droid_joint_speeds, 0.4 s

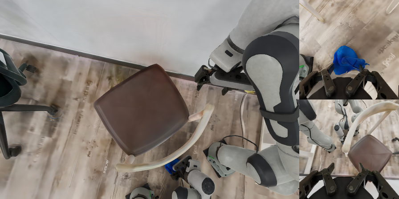R joints -41 -8 34 -68 26 47 -136, 361 -212 668, -25 30 -92, 61 79 9, 87. L joints -10 -73 -95 -157 -73 109 -44, 58 -5 68, 18 18 -97, 9 -98 -16, 87. Camera 330 50 1295, 17 -9 -98, -48 -88 0

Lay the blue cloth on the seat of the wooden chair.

[0.00, 0.00, 0.00, 0.00, 0.00, 0.00, 0.00, 0.01, 0.06, 0.01, -0.16, 0.00, -0.14, 0.09, 0.03, 0.48]
